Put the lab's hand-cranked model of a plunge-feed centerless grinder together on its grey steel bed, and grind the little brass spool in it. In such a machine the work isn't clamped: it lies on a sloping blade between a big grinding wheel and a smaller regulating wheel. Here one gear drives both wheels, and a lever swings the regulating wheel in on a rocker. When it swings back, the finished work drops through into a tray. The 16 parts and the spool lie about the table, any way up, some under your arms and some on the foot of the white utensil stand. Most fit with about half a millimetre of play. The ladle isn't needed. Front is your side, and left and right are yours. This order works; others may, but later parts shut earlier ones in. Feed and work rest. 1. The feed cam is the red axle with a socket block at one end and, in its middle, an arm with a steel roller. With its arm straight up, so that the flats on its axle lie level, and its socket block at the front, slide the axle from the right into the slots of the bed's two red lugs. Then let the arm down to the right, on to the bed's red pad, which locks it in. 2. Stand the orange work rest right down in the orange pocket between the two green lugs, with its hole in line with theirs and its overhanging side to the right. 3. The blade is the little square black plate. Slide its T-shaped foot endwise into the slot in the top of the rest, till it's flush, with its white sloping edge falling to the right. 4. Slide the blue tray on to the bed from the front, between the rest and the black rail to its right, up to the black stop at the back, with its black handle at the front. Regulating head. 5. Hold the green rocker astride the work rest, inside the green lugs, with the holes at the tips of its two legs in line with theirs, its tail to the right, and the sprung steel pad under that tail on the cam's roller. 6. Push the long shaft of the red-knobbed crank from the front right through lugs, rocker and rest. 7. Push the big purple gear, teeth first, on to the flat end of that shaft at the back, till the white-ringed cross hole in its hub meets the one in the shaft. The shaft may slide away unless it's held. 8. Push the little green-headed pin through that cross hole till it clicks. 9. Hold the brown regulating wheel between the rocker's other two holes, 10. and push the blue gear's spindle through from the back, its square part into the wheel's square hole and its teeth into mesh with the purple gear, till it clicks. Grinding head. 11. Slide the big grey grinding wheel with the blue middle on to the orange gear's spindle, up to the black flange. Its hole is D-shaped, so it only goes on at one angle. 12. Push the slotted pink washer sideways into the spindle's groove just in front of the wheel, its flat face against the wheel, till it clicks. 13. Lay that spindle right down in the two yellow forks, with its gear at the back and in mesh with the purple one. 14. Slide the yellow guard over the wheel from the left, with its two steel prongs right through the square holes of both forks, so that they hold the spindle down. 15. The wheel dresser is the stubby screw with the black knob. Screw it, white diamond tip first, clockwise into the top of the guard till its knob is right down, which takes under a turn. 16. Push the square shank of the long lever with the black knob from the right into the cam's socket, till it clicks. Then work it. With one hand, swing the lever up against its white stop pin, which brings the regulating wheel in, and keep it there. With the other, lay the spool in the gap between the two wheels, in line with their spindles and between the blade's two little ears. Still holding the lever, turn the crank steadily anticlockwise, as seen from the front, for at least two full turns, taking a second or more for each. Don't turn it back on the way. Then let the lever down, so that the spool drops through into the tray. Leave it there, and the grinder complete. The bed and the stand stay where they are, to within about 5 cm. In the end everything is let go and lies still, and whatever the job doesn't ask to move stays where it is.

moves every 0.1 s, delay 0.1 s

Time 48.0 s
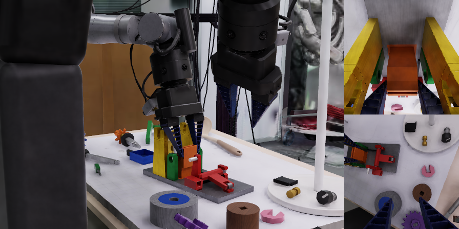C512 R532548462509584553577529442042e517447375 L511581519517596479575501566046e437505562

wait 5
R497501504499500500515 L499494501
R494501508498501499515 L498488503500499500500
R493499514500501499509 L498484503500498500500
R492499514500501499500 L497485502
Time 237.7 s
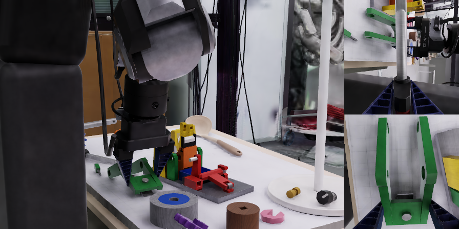C512 R484592506488596523587499548064e499511429 L443568523580535451524407473024e367486534

R500494500 L503501495
R500488500 L507503491
R500485502 L509503488
R501484502 L510503488e504507483
R501484501500499500490 L510503488e504507481
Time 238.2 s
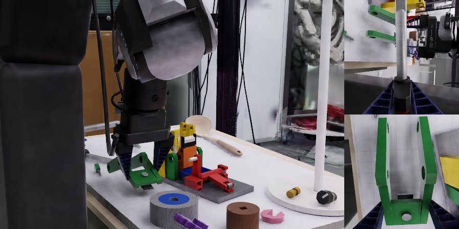C512 R484588505488597523587500549064e500510429 L445569519580535451524407473024e368487533

R500485501 L510501491
R501487497 L509502491
R502489493501499501490e510495491 L509503488
R502489490e510495489 L510503488
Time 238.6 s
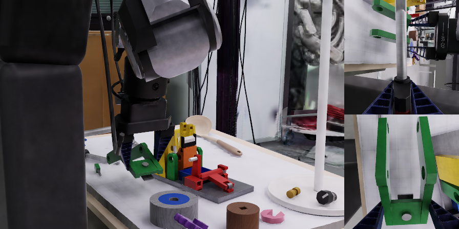C512 R484582504487597522587500550064e502510428 L449570515580535451524407473024e370490527

R503489491 L510502488501500500490e505505485
R501489491501499500490 L510502488e505505484
R501490490501498500490 L510502490
R501489490 L509503490
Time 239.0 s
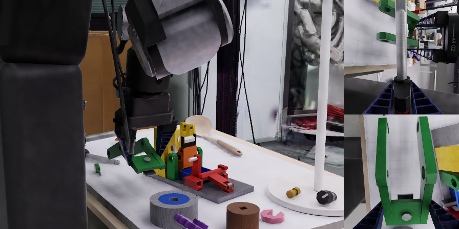C512 R486578500487596523586500551064e505508424 L453571511580536451524407472024e371491523

R501490491 L509502489
R502491491501499501490 L510502489
R502491489 L510503489
R503491489 L510503488
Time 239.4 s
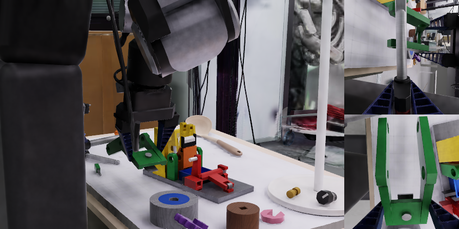C512 R487575496486596523585500552064e507506419 L456573507580536451524407472024e373493521

R502492489501499501490 L510503488
R501491490 L510503488
R501490491501498501490 L510502488
R499490492 L511502487
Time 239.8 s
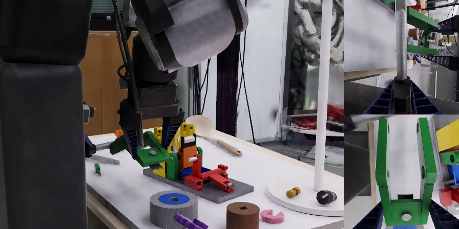C512 R489572489486596523585500553064e509504413 L460574502580536451525407471024e374494519

R499490492 L511502488
R500491493502498502490 L511502488500500500490
R503492493502498502490 L511503487e503503502
R508494492 L512501487e503503504
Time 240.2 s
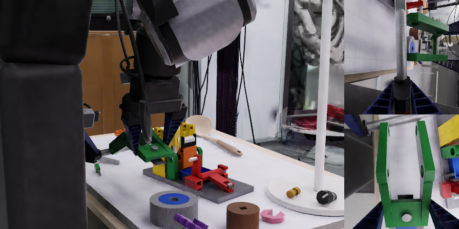C512 R490569486484596523584501555064e510502409 L463576499580537452525408471024e376495517

R508494492501499500490 L510502488
R508494492 L509504488
R509494491501499500490 L510504488
R509494491 L510504489
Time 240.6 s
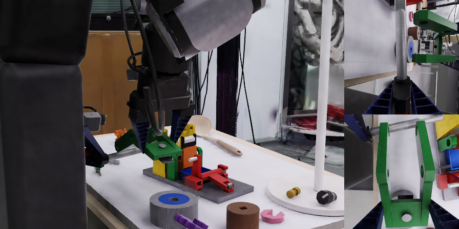C512 R494567482484596524583500556064e512498405 L467577494579536451525407471024e377497518

R508495491501499501490 L509504490
R509497494 L508505492e503504505
R513498495501499500490 L507505494e503504508
R515499495 L505506495
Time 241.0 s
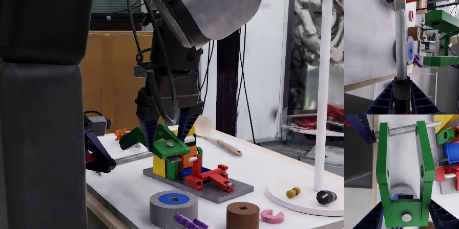C512 R498565479482595524582501557064e514494400 L471579491580536452525407472024e380499517

R515499495 L506506496
R515499496500499500490 L508506496
R515498496 L508505496
R516498496501499500490 L507505495
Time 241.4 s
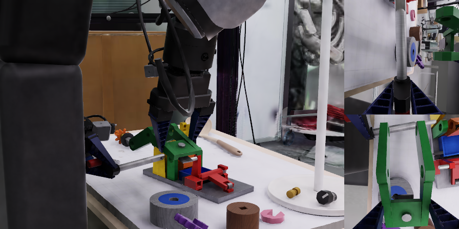C512 R504565477481595524581501558064e517491398 L474581489580536451525407472024e382501518

R514499496 L506505495
R515500498501499500490 L504503497e502502505
R515501500 L502501499e500501507
R517501501
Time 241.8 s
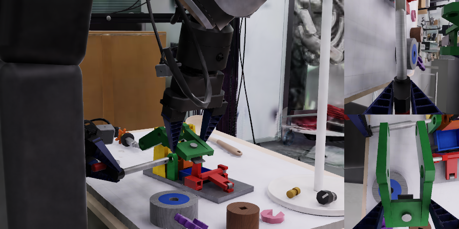C512 R509565476480595525580501560064e518488396 L475582488580536452525407472024e384502519

R516501501500499500490
R516501501
R517502501501499499490
R516502501
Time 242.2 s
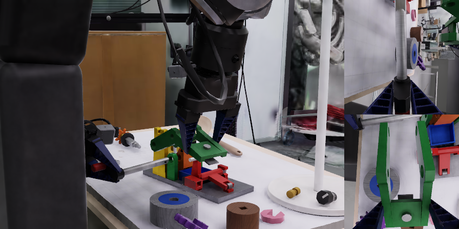C512 R514565476480595525579501561064e520487397 L475582488580536451525407472024e384502520

R515501500500499500490
R514502504
R514503508501499500490
R511503510
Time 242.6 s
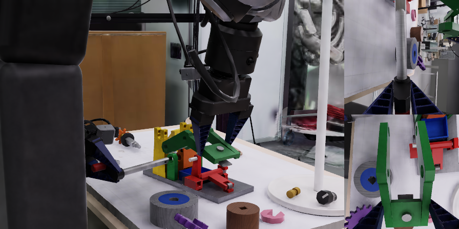C512 R520566477480595525578501562064e522486398 L475582488580536451525407471024e384502520

R512503510
R511504510501499500490
R511504510
R511504510501499500490e509497511
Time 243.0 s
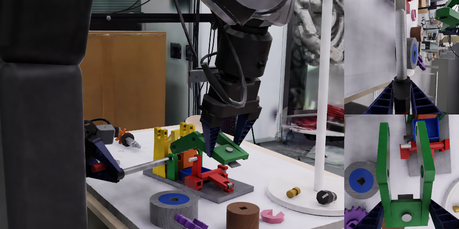C512 R525568480479594526578500563064e524487402 L475582488580536451525407471024e384502520

R510503509e510496510
R510504508500498500490
R508506510
R507506513
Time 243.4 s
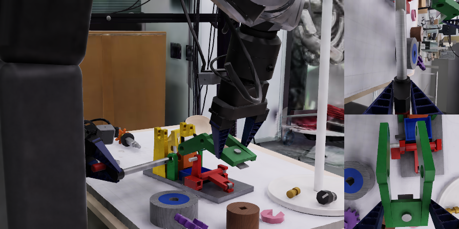C512 R529570484478594526577500564064e526486406 L475582488580536451525407471024e384502520

R507506512501499501490
R507506512e508497512
R506506510e509495511
R507505508500499500490 Le499500505
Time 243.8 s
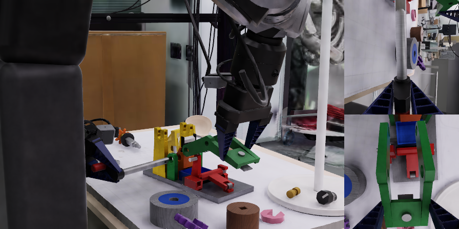C512 R531572489477594527576500565064e528487412 L475582488580536451525407471024e384502520

R506505507 Le499500505
R506505506
R504503504
R501504503e505495505
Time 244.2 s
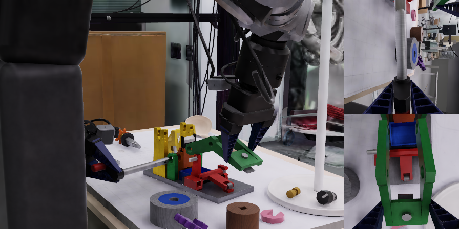C512 R533574491477593527576500565064e530487415 L475582488580536451525407471024e383502521

R499506503500499500490e506495505
R499506502
R499505503
R497504504
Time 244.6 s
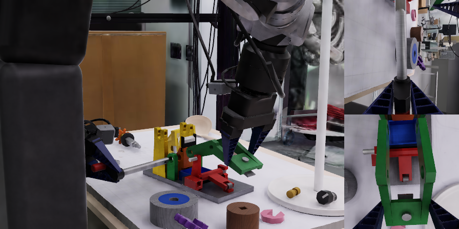C512 R533576492476594526575501566064e531486416 L475582488580536451525407471024e383502521

R498504504
R498504503e504495504
R498504503e505494504
R500504502
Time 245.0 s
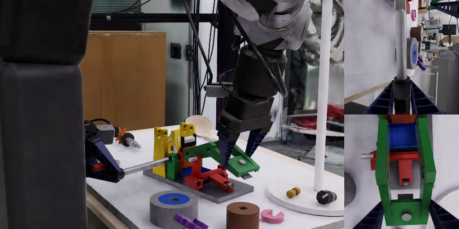C512 R532578493476593527575500566064e531486418 L475582488580536451525407471024e383502521

R499504502
R497504504
R498504504
R498504503e504496504
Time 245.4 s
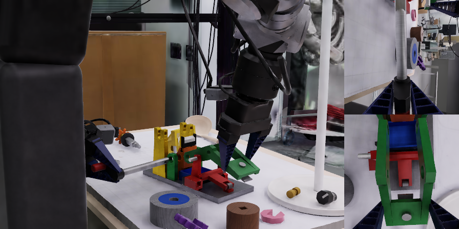C512 R532579494476594526575500566064e532485419 L475582488580536451525407471024e383502521

R498504503e505495504
R500503501
hold
R499500502
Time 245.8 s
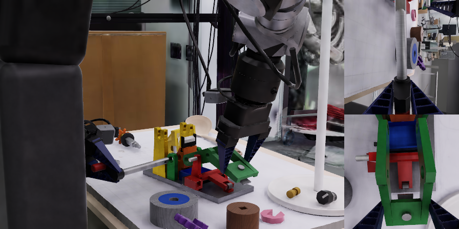C512 R532581494477594526575500566064e533484420 L475582488580536451525407471024e383502521

R498499502
R499499502
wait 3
R499500501
R499500502
R498500503502500501490
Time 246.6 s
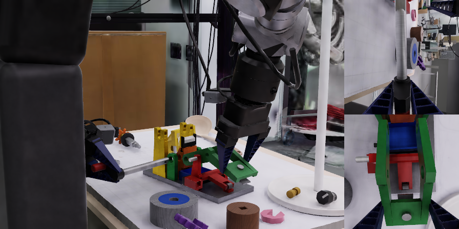C512 R531581495476593526575500566064e533484420 L475582488580536451525407471024e383502521

R498500503
R498500502e503495500
R499500501501500501490e504494501
hold
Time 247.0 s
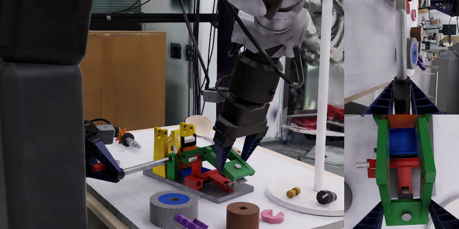C512 R530580497475592529575500566064e533484421 L475582488580536451525407471024e383502521

R502501499
hold
hold
hold
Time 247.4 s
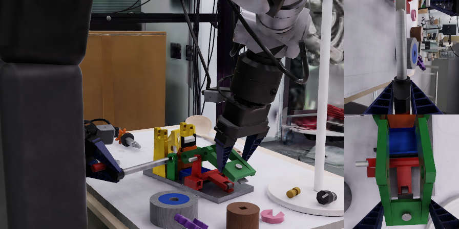C512 R531581496475592529575500566064e534483421 L475582488580536451525407471024e383502521

hold
R499500500
R499500501
R498501501
R497501502
R498501502
R498500502e504495503
R498501502e505494503
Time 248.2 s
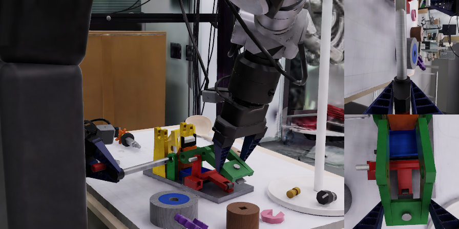C512 R529581497474592529575500566064e534484421 L475582488580536451525407471024e383502521

R500501500
R499501500
R499501501
R498501502
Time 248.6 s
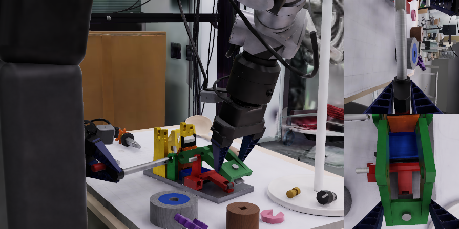C512 R529581498475592529575500566064e535483423 L475582488580536451525407471024e383502521

R498501502
R498501502
R498501502e503496504
Re504495503
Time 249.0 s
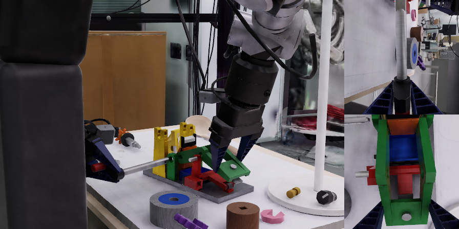C512 R528582499475592529575500566064e535483423 L475582488580536451525407471024e383502521

hold
R501500498
R501500498
R501500498
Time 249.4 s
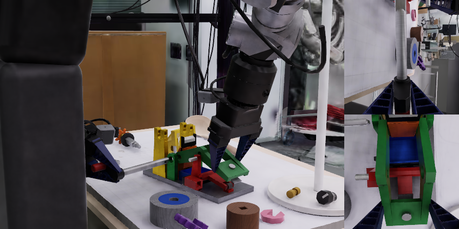C512 R528582499475592529575500566064e535482424 L475582488580536451525407471024e383502521

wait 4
R500500500
R499501501
R498501502
R498501503
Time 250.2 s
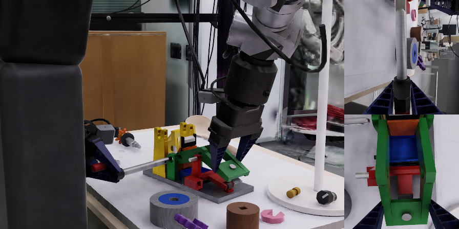C512 R528582499475592529575500566064e535482424 L475582488580536451525407471024e383502521

R497501504
R496501505
R496502505
R496502505
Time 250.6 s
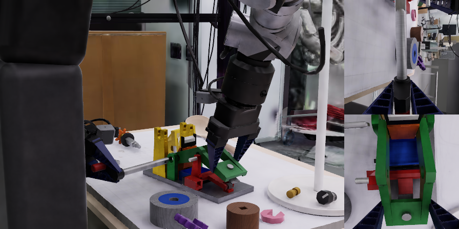C512 R527582500475592529575500566064e535482425 L475582488580536451525407471024e383502521

R497502504e503497507
R497501505e503496507
R497501504
R498501503
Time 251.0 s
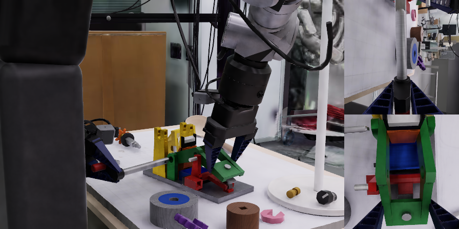C512 R525583502475592529575500566064e536481427 L475582488580536451525407471024e383502521

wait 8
L500500501
L501501502500501501490
L503501502
L503500502
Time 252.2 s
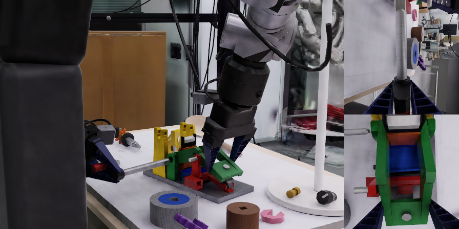C512 R525583502475592529575500566064e536482428 L476583489579537451525408472024e384502522

L502499501
L502500502
L502500502
L502500502
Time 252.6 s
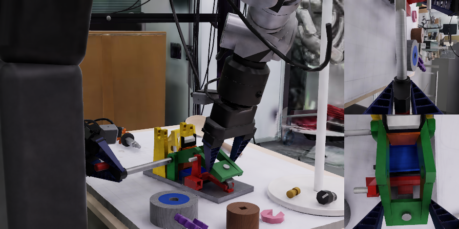C512 R525583502475592529575500566064e536482428 L477583489579537451525408471024e384503522

L502500502
L503500503
L503500503
L503500503
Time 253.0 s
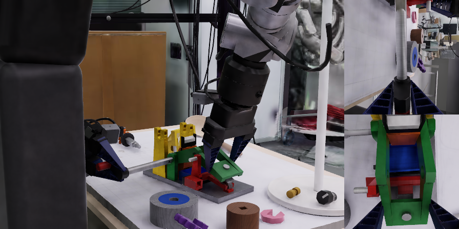C512 R525583502475592529575500566064e536482428 L478583490579537450525408471024e384503523

L503500504
L504500505
L505500505
L504500504
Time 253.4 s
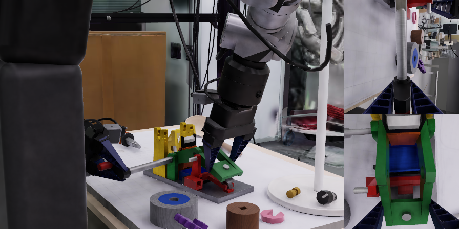C512 R525583502475592529575500566064e536482428 L479583491579537450525408471024e385504524

L503500504
L502500504
L501500503
hold
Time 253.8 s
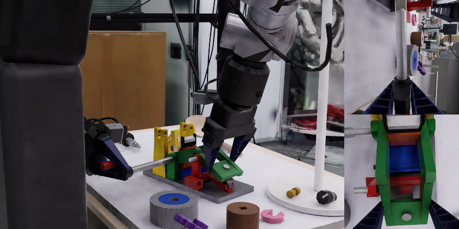C512 R525583502475592529575500566064e536482428 L480583492579537451525408471024e385504525

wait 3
L501500502500501500490
L502500503
L502500503500501501490
L503499503
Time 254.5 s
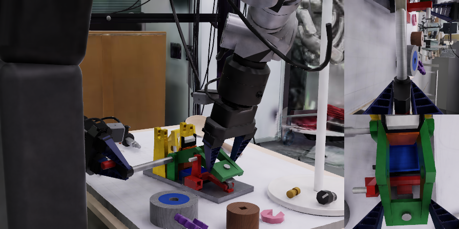C512 R525583503475592529575500566064e536482428 L480582492578537450525408471024e386504526

L502500502
L502500501
L502500501
L502500501
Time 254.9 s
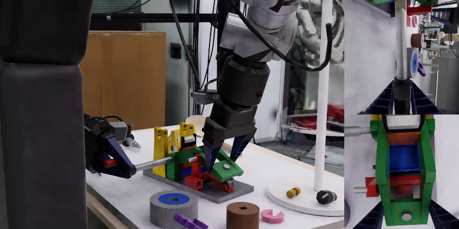C512 R525583502475592529575500566064e536482428 L481582494578537450526408471024e386504527

L502500501
L503500502
L503500503
L504500503
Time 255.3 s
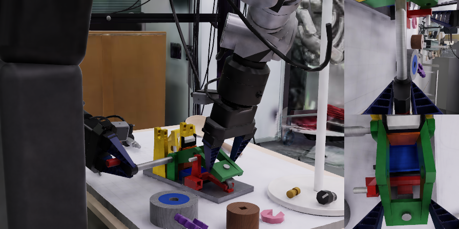C512 R525583502475592529575500566064e536482428 L482582495578537449526408471024e387505528

L504501503
L503501502
L502500501e501500507
L501500501e500500508
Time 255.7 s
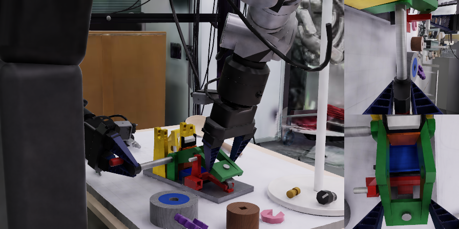C512 R525583502475592529575500566064e536482428 L484582496578537450526408471024e387505529

L501501501
L502501501
L502500501
L502500501
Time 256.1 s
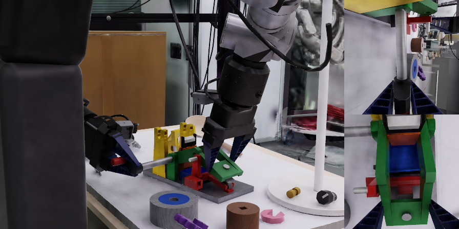C512 R525583502475592529575500566064e536482428 L484582497578537450526408471024e388506531

L503500502
L503501502
L502501502
L502500501
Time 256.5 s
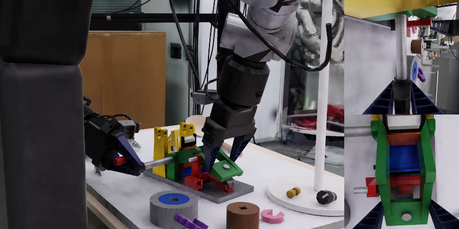C512 R525583502475592529575500566064e536482428 L486582498578537450526408471024e389506532

L502500501
L502500502
L503501502
L502501501
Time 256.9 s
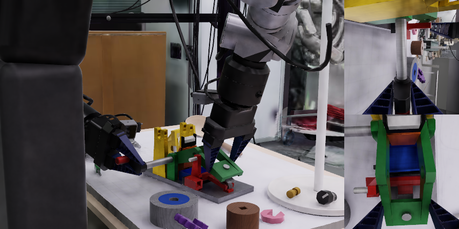C512 R525583502475592529575500566064e536482428 L487582499578537449526408471024e389506533

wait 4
L500500500
hold
L502500501
L503500502
